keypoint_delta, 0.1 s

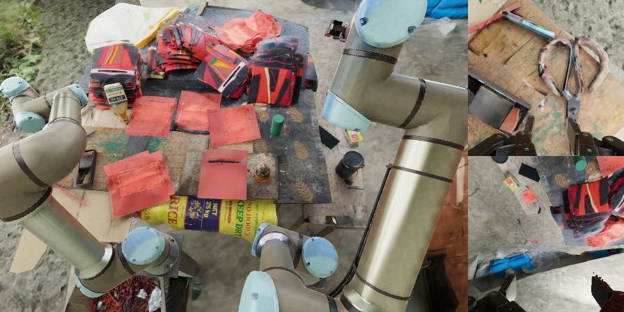R 292 393 525, 30 64 70, -92 1 39, 87. L -727 945 603, 0 100 0, -63 0 78, 41. Camera 1054, 0 88 48, 100 0 0

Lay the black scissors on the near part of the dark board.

R500500500504500498496500502 L437516493501499500500500499
